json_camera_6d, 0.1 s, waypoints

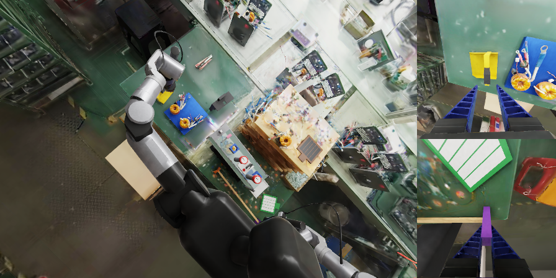R 321 525 1013, -32 22 92, 62 79 2, 18. L -251 -287 919, -29 -2 96, 76 60 24, 45. Camera 1058, 16 -10 -98
{"right": {"position": [0.321, 0.525, 1.013], "rotation": [0.720, -0.575, 0.388, 0.617, 0.787, 0.023], "gripper": 0.018}, "left": {"position": [-0.251, -0.287, 0.919], "rotation": [0.580, -0.798, 0.160, 0.761, 0.602, 0.242], "gripper": 0.045}}

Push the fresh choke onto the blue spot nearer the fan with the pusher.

{"right": {"position": [0.322, 0.525, 1.012], "rotation": [0.721, -0.574, 0.388, 0.615, 0.788, 0.021], "gripper": 0.045}, "left": {"position": [-0.251, -0.288, 0.918], "rotation": [0.580, -0.799, 0.160, 0.761, 0.602, 0.242], "gripper": 0.046}}
